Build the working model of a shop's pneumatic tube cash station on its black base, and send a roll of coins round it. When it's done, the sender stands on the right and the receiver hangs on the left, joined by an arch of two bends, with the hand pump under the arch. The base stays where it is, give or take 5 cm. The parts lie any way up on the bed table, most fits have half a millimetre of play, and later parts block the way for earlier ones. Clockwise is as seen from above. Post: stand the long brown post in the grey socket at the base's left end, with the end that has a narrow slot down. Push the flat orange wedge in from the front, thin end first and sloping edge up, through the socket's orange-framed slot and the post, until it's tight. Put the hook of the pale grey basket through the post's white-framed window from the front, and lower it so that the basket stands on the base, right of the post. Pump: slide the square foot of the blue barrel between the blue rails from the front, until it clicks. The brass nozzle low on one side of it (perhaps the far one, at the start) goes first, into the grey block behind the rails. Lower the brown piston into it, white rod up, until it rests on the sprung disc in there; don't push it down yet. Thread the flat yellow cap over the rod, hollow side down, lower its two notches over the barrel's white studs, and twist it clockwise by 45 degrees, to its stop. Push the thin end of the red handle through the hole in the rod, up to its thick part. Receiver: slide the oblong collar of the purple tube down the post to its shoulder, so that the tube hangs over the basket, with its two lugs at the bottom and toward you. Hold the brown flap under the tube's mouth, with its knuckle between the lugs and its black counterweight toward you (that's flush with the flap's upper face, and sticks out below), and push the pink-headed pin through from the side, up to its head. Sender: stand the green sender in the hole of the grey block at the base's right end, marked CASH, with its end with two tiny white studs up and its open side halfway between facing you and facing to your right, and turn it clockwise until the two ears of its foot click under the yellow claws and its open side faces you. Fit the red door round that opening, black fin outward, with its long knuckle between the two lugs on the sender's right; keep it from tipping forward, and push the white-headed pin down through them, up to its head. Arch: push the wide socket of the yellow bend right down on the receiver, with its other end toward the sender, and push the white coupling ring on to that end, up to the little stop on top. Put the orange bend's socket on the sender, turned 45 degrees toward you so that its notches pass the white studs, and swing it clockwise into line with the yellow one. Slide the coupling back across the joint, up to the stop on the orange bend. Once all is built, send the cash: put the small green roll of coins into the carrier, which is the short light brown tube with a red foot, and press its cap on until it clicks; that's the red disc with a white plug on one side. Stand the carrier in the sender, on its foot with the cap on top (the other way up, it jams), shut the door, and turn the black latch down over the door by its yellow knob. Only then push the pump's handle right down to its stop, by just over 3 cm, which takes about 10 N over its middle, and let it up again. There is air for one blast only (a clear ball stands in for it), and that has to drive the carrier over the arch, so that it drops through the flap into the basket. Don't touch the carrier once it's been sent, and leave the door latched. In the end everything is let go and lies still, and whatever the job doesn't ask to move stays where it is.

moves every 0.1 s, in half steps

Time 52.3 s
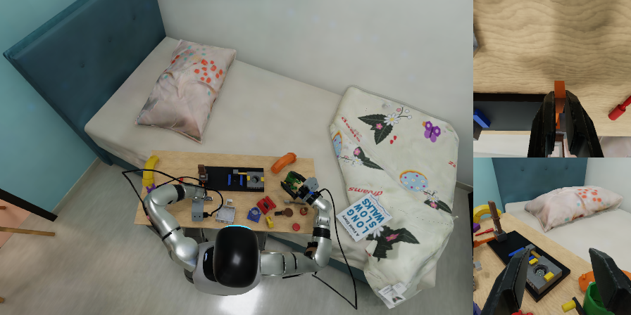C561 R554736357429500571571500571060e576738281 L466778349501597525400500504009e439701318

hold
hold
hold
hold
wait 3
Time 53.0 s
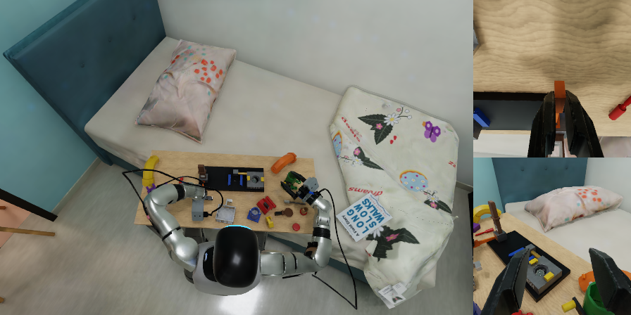C561 R554736357429500571571500571060e576738281 L466778350501597525400501503009e439701318

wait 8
L499500502
L500500504
L499500506
L499500506
L499500506
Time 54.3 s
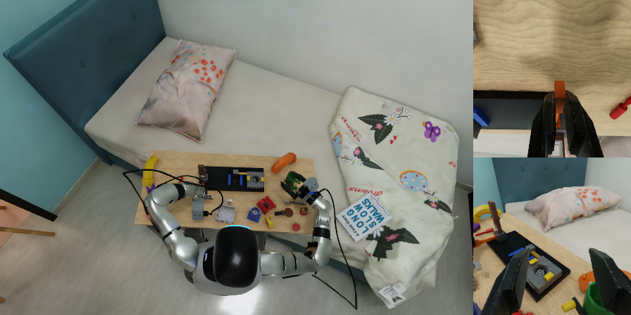C561 R554736357429500571571500571060e576738281 L466778351501597525400501504009e440702318

L501500507
L500498509
L501498512503498499492
L501498507
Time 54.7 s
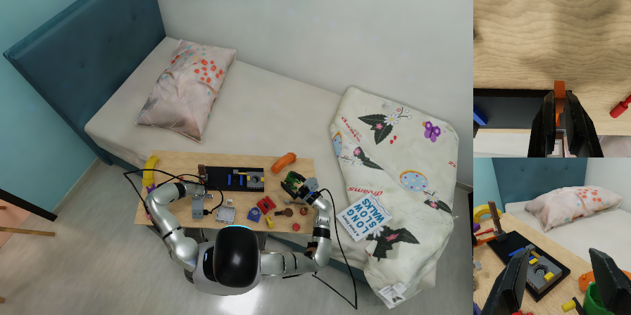C561 R554736357429500571571500571060e576738281 L466778352501597525400500503009e440702319

L502498505
hold
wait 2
L502500510
L502500519
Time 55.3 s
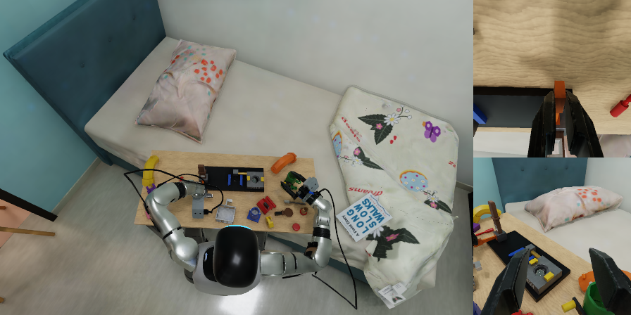C561 R554736357429500571571500571060e576738281 L466778353501597526400500503009e441702319

L501500525
L500498527
L500498527
L500498527
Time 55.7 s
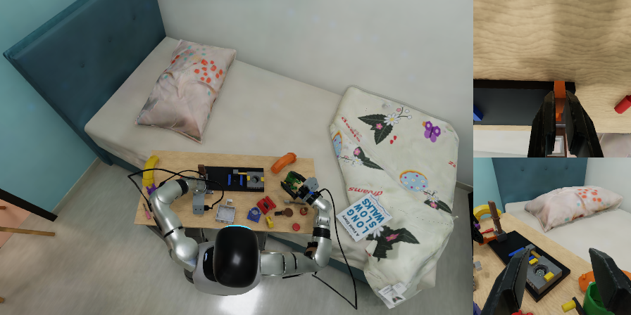C561 R554736357429500571571500571060e576738281 L466778357501597526400500503009e443703321

L502498528
L501498530
L499494529504500500492
L498492526507498499492
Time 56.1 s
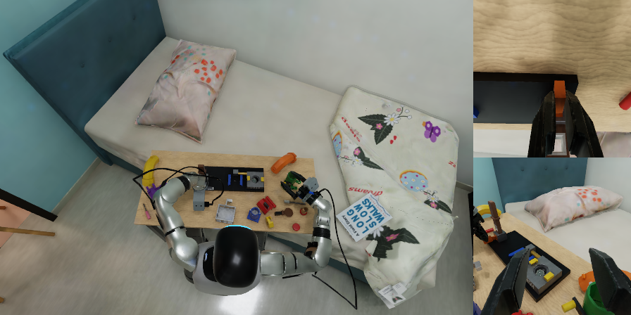C561 R554736357429500571571500571060e576738281 L466778361501597525400500503009e446704322

L498488526509498500492
L498486530511496501492
L499488529511496501492
L498488526512496499492
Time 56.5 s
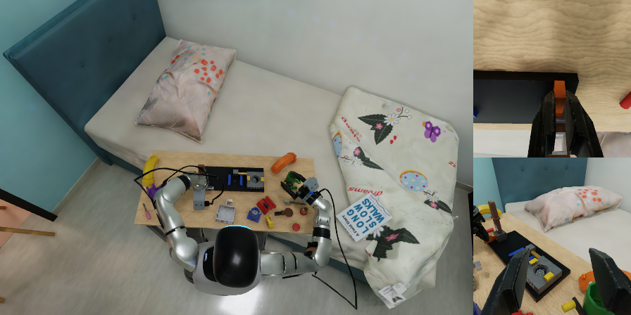C561 R554736357429500571571500571060e576738281 L466778361500597525400500503009e446704323

L499488524512498499492
L499488524512498499492
L499488524512496499492
L499488524512496499492
L499488524512496499492
L499488524510496498492
L499488524510498498492
L499488524510496498492
L499488524512496499492
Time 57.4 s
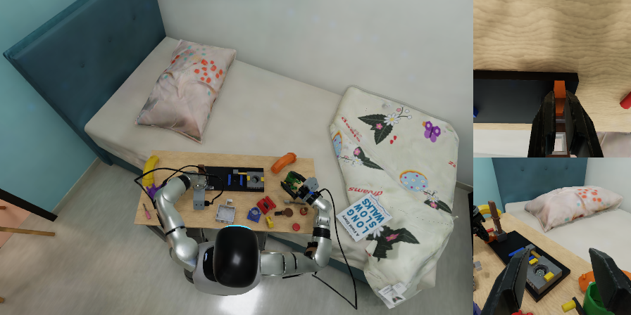C561 R554736357429500571571500571060e576738281 L466778361501597525400500503009e447704323

L499488524512496499492
L499488524512496499492
L499488524512496499492
L499488524512498499492
L500490518507498499492
L499494511
L499498506503500499492
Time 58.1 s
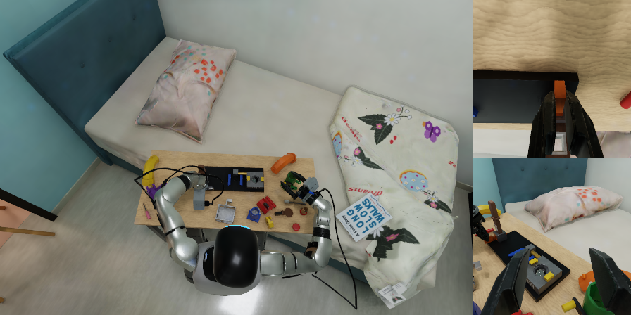C561 R554736357429500571571500571060e576738281 L466778361501597525400500503009e446704323

L500500500500500500492
L499500502500500500518
L499500502502500501518
L497500501501500503513
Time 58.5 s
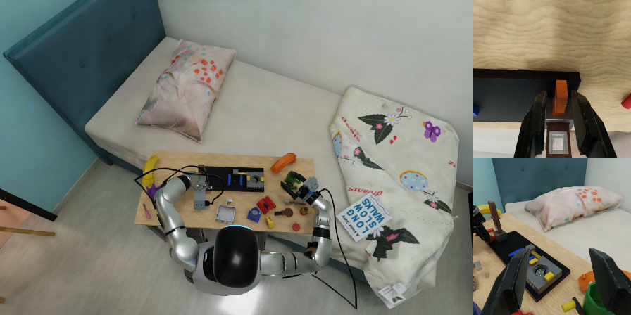C561 R554736357429500571571500571060e576738281 L467778361501597525400501503025e446704323

L496500500
L495500502
L495500502
L496500500
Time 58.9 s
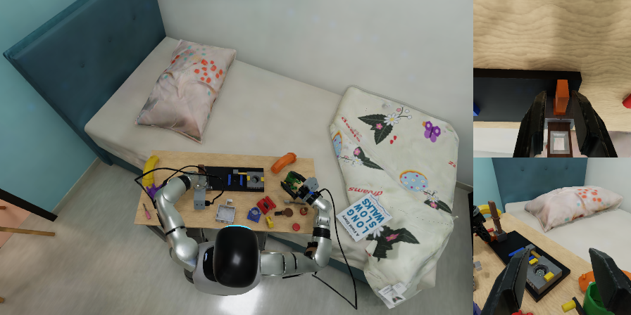C561 R554736357429500571571500571060e576738281 L467778362501597526400501503025e446704322

L494482495
L495464488
L501456480
L508458475496502500500
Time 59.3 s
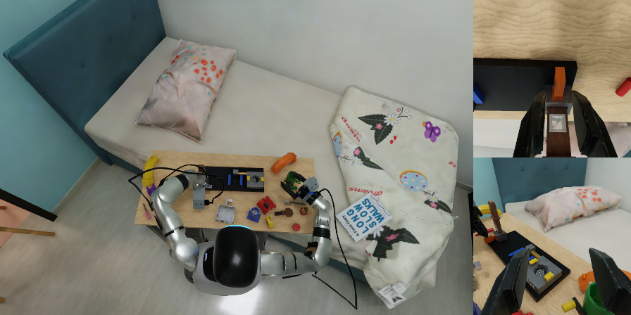C561 R554736357429500571571500571060e576738281 L467772360501596526400500503025e445700321

L524464461489504499494
L538468447485506499494
L556484419478508500500
L569496398470510501500
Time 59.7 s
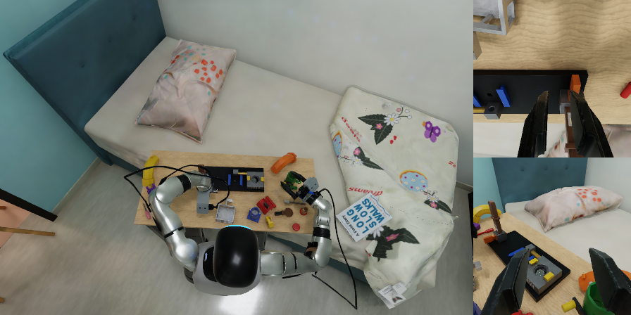C561 R554736357429500571571500571060e576738281 L475767350502599517400501508020e445696320

L566508394470512501500
L555510402474512503500
L535516426480510504500
L521518444485508504500e507520508
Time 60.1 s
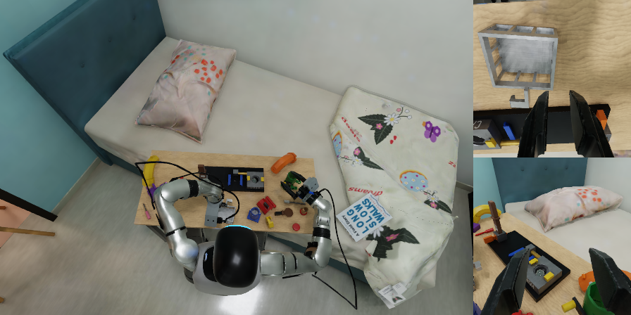C561 R554736357429500571571500571060e576738281 L484769335501600503401501515020e449696322

L508514470493504501500e498518504
L503506486
hold
hold
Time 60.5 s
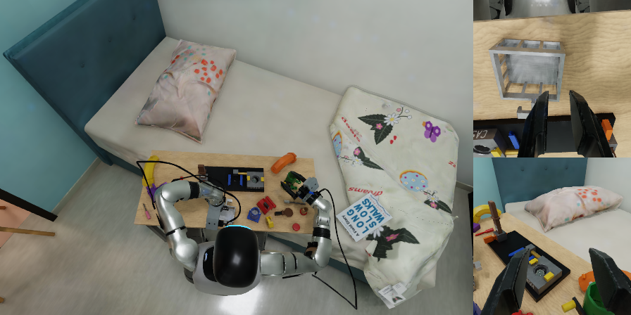C561 R554736357429500571571500571060e576738281 L485770332502600500401502516020e448698322

L496502498
L496502498
hold
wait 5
L499518502
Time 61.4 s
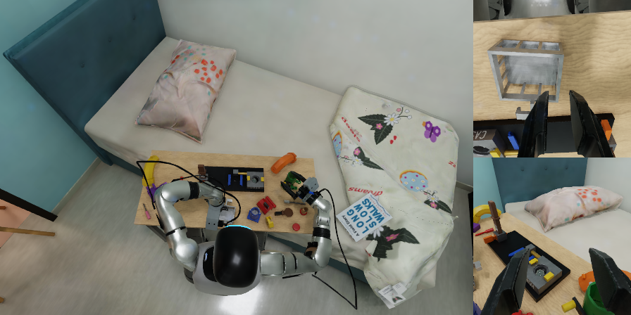C561 R554736357429500571571500571060e576738281 L485770332501600500401501516020e449699322

L498538504499502502500
L498546504
L496544504
L497538505
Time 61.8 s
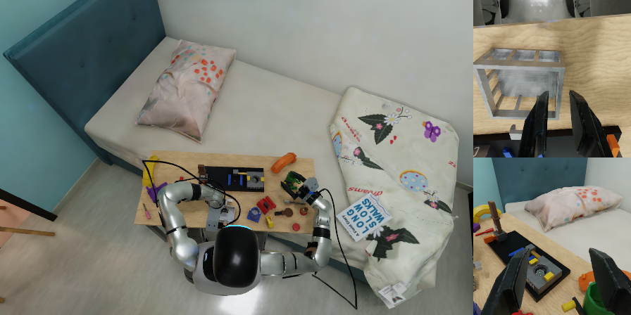C561 R554736357429500571571500571060e576738281 L484777332501600499401501516020e450703324

L498538504
L498524504502502501480
L499510502502502501480
L499502502500500500493
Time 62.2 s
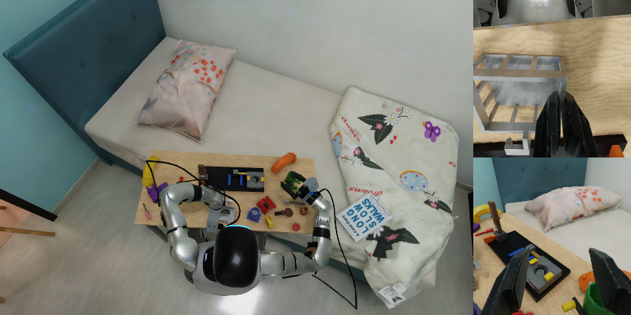C561 R554736357429500571571500571060e576738281 L484781332501600500401501517003e451705324

hold
hold
hold
hold
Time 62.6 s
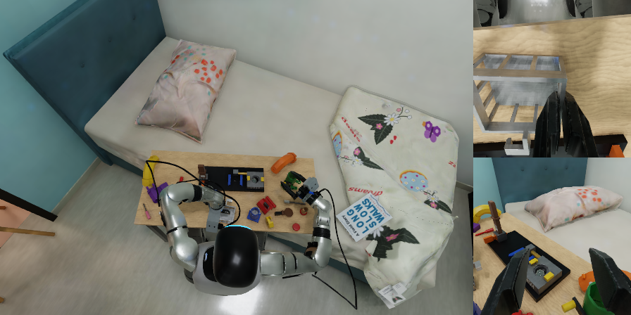C561 R554736357429500571571500571060e576738281 L484781332501600500401501517004e451705324

hold
hold
hold
L499476502500494500497
L498450504500488500497
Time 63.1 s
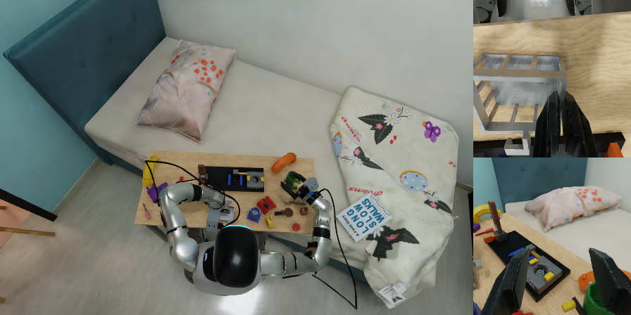C561 R554736357429500571571500571060e576738281 L483779333500600501401500515004e450705324

L500452513498454499497
L503470521497424496497
L498488535499398497497
L494494539501390498497
